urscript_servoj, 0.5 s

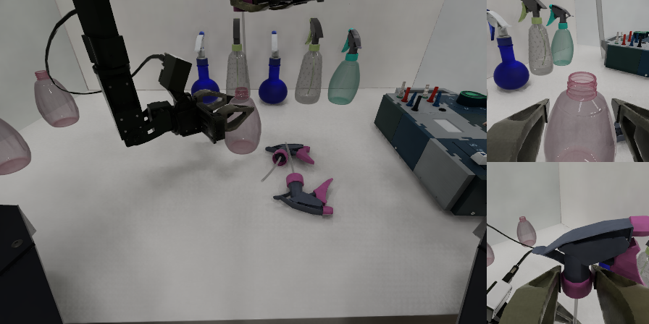R joints 34 -3 47 -30 -38 21, 355 -6 280, 62 75 -20, 77 -64 -3, 28. L joints -27 45 42 26 -87 -2, 352 4 100, 56 -82 -5, -83 -56 1, 60. Camera -116 -8 310, 80 1 -60, 1 -100 -1
servoj([0.5872, -0.0467, 0.8287, -0.5246, -0.6555, 0.3655]) # right
rq_move(150) # right
servoj([-0.4678, 0.7930, 0.7416, 0.4559, -1.5269, -0.0394]) # left
rq_move(30) # left

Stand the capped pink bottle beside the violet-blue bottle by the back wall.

servoj([0.5884, -0.0044, 0.7676, -0.5349, -0.6386, 0.3797]) # right
rq_move(255) # right
rq_move(181) # left
